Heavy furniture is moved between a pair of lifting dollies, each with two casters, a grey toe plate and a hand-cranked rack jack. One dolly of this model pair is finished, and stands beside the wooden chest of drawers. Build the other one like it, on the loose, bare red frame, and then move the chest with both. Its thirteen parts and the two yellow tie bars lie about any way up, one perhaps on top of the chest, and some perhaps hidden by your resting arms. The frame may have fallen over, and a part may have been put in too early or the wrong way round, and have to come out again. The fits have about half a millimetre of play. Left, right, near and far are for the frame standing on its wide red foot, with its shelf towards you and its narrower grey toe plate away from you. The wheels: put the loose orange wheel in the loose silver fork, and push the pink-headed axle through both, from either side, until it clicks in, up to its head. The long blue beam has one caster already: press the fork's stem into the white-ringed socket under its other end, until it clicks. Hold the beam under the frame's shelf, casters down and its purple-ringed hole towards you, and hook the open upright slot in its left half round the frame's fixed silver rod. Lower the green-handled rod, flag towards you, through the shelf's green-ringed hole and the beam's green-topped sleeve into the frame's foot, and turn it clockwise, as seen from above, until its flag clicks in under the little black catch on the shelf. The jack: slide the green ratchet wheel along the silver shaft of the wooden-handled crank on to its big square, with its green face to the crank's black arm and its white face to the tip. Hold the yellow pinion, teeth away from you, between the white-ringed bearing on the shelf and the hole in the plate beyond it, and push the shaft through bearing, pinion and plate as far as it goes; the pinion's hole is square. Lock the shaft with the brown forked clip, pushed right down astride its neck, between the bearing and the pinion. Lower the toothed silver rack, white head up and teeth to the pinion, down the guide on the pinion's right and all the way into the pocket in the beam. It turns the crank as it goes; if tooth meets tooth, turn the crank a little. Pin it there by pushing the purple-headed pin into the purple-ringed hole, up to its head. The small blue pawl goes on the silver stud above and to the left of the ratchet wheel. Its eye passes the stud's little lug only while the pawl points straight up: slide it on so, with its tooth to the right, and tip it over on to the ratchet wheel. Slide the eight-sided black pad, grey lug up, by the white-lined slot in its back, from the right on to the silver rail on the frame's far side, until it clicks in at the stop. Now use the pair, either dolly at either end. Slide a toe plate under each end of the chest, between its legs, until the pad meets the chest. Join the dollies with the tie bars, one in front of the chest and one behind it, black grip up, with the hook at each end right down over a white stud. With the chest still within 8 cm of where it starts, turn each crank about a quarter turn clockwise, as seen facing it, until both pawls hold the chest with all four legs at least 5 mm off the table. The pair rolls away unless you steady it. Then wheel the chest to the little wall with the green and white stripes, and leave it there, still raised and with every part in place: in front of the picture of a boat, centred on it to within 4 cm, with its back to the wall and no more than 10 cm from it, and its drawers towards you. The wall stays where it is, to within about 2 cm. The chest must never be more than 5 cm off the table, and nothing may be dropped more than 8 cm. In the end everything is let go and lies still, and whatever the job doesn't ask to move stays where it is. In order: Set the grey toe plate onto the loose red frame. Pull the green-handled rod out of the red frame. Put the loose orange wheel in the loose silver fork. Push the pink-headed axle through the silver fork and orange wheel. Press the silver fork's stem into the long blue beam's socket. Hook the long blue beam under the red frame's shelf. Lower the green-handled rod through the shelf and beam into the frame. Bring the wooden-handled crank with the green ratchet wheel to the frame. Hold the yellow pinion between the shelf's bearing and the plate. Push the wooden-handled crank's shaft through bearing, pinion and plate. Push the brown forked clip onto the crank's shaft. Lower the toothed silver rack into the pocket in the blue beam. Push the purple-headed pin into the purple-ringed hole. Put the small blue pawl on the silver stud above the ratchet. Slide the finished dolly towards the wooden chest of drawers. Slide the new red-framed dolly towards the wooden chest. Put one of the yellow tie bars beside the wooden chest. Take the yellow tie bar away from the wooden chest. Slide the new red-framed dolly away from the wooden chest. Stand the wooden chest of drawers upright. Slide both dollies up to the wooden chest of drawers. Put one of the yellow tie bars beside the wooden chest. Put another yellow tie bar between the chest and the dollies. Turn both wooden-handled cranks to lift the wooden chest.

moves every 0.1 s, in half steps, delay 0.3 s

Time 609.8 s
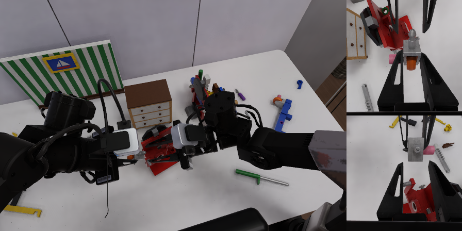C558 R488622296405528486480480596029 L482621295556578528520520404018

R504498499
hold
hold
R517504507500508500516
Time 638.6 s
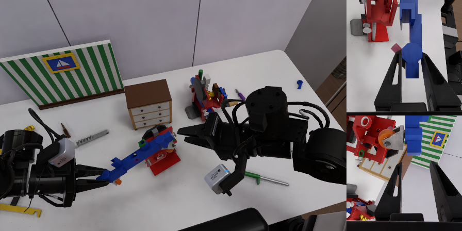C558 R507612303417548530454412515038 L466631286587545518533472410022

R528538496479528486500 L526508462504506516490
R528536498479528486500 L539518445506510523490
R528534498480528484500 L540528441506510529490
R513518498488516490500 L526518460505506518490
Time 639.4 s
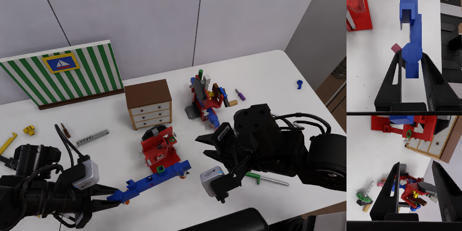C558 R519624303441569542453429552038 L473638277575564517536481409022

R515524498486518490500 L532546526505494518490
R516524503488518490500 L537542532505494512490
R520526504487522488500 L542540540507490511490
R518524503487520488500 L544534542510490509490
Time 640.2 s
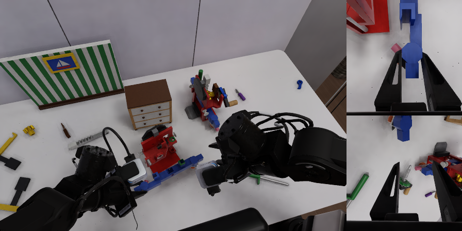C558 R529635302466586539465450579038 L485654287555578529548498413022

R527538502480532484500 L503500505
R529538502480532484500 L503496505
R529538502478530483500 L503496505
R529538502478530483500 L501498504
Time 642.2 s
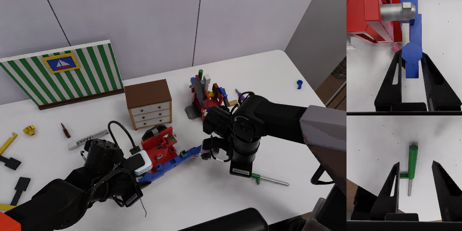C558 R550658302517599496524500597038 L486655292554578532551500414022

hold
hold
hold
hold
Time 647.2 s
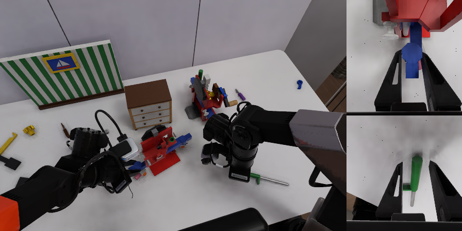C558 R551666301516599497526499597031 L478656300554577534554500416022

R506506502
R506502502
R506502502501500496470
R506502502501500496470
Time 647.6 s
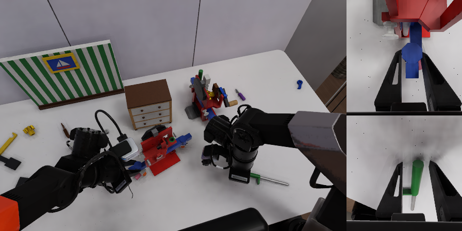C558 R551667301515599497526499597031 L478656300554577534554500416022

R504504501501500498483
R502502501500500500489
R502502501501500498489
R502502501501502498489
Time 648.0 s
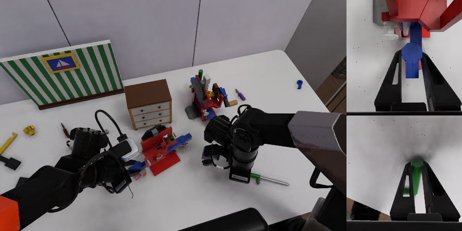C558 R552667301516599498526498597012 L478656300554577534554500416022

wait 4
L500500500500500500514
L500500500500500500514
L500500500500500500512
L498504499
L498504499
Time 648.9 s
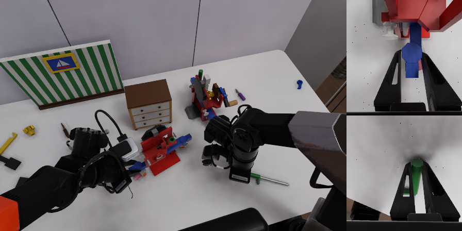C558 R552667301516599498526498597012 L479655300555576535554500416033

L498504501
hold
R501482498 L486482492
R497462497499500502490 L474462484
R477442508503498518490 L466446480
R459434519507496531490 L466438482
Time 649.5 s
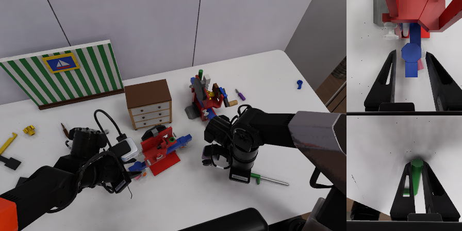C558 R552667301518598497526498597012 L478655300554577534553500416034

R451430523511498541490 L479460487
R451434519510498543490 L493480496
R451434517510496545490 L501494498
R452434515510496545490
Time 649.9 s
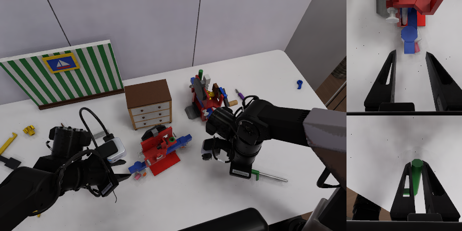C558 R547658303504600499525500597012 L472646296554577535554500416034

R452434515510496545490
R452434513510496543490
R454434514508496542490
R455432512508496542490
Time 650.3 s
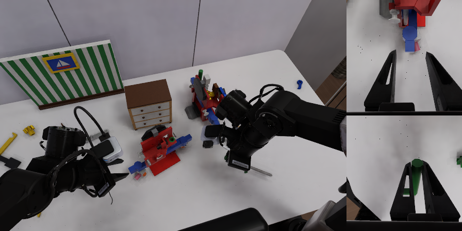C558 R538648305477597503522503598012 L472645296554576535554500416034

R456434514508498542490
R457436512508498542490
R456436514510496543490
R457436512508496542490
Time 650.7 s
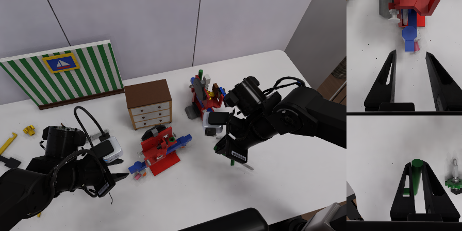C558 R529638308452587505519504598012 L472645296554576535554500416034

R456438514508496542490
R456438514509496540490
R456440516509496540490
R456442516507496540490
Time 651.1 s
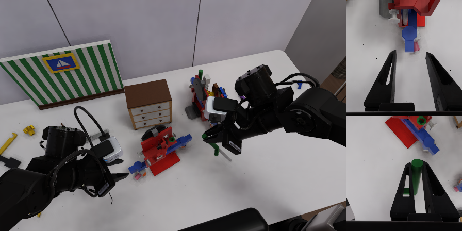C558 R519627312429570508515504599012 L472645296554576535554500416034

R457444512508496538490
R462448510507494533490
R472462502505494525490
R477466501504496522490
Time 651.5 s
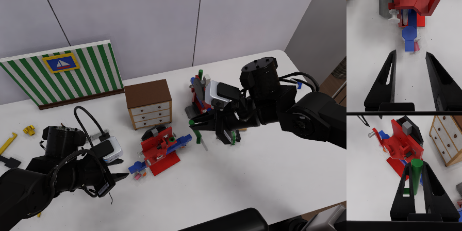C558 R510617316413549510513503599012 L472645296554576535554500416034

R477472500503496520490
R480472498503496518490
R483478495502496513490
R485480494503496511490
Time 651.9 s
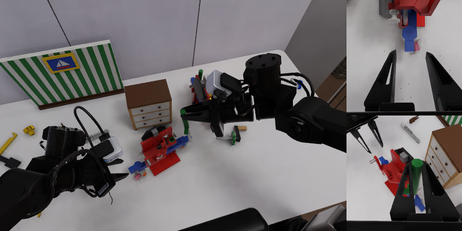C558 R506610318406534511512501599012 L472645296554576535554500416034

R490482493503494511490
R488490492502494513490
R485496494502496513490
R485502494500496513490
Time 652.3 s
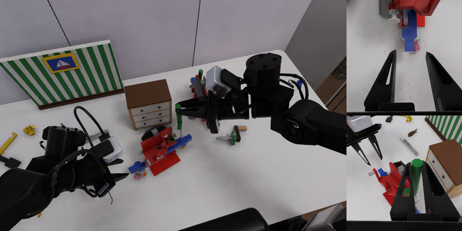C558 R503607318404526510510500599012 L472645296554576535554500416034

R488500492501496511490
R494500492501496504490
R497496491
R497492491
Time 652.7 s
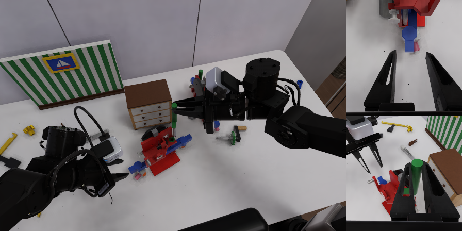C558 R501607319402518510510500599012 L472645296554576535554500416034

R497490491
R497492491
R498492493
R499494496
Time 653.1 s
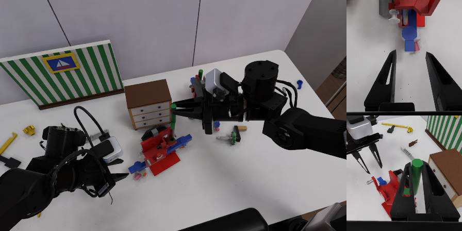C558 R501608318402518509510500600012 L472645296554576535554500416034

R501496498
R501498498
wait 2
R498502499
R498506499
R498510499500498500490
R498514499
R501516498
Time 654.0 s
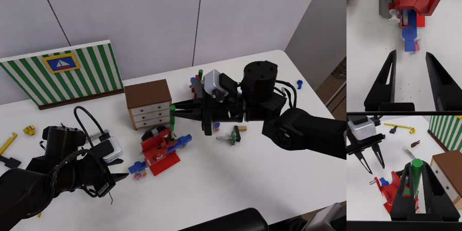C558 R500608317402518508508500600012 L472645296554576535554500416034

R500520500
R500520500
R500518500
R502518501
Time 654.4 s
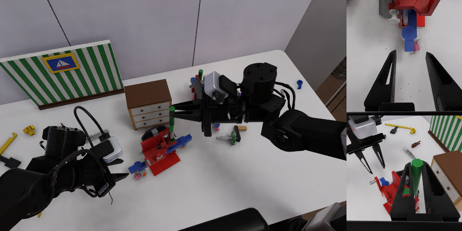C558 R500609317402517507508500600012 L472645296554576535554500416034

R501518502
R503518503
R503524503
R501526502
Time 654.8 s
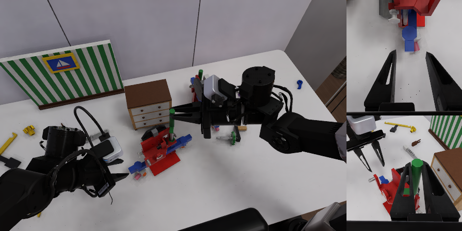C558 R500611317402517507507499600012 L472645296554576535554500416034

R501522502
R501522502
R502522501
R501524502
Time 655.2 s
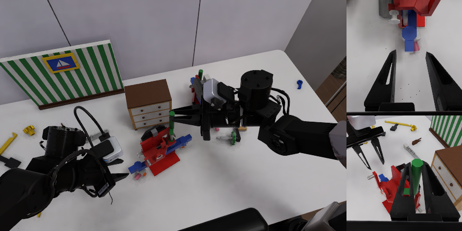C558 R500614317402517507507500600012 L472645296554576535554500416034

R501522502
R502522501
R502520501
R502520501
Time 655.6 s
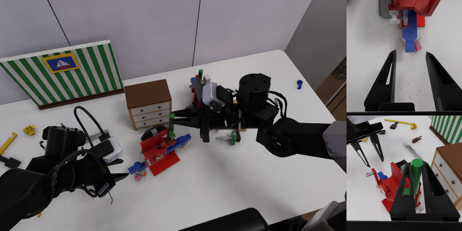C558 R500617317402517507507500600012 L472645296554576535554500416034

R503522503
R503520503
R501524502
R501526502
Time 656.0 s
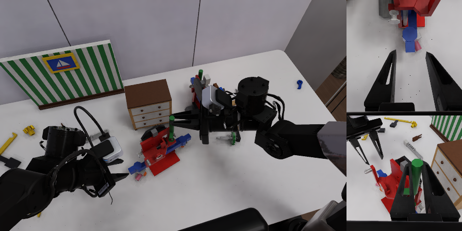C558 R500619317402517507507499600012 L472645296554576535554500416034

R501528502
R500500500500500500490
hold
hold
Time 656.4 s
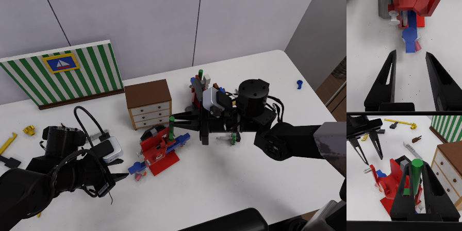C558 R500619317401515507507498600012 L472645296554576535554500416034

R501504502
R501504502
R502504501
hold
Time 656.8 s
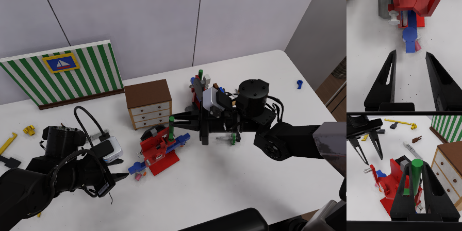C558 R500619317401515507507498600012 L472645296554576535554500416034

hold
R499502504
R496506505499500498490
R496512505
R499516504
R499516502
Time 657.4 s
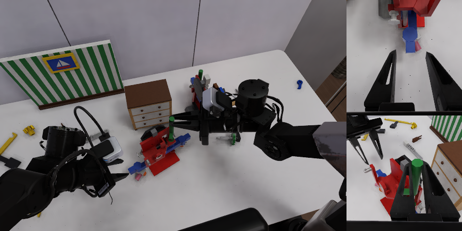C558 R500619317401516507507499600012 L472645296554576535554500416034

R499518502
R499518502
R500516500
R502516501
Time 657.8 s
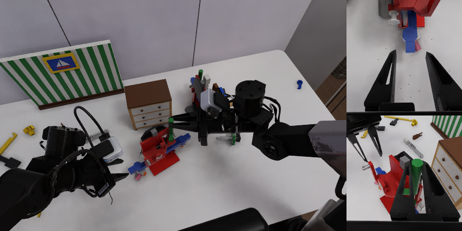C558 R499622317402517506506499600012 L472645296554576535554500416034

R502516501
R499516502
R499518502
R499518502
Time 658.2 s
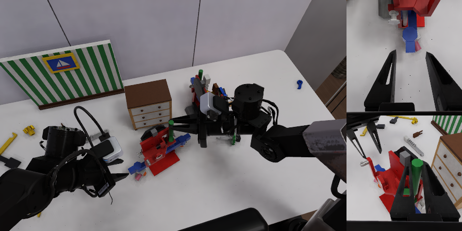C558 R499625317402516506506499600012 L472645296554576535554500416034

R500516500
R502516501
R502516501
R501516502
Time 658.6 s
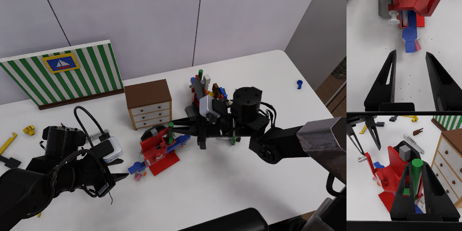C558 R499627317402517506506499600012 L472645296554576535554500416034

R499518502
R499518502
R502516501
R500514500
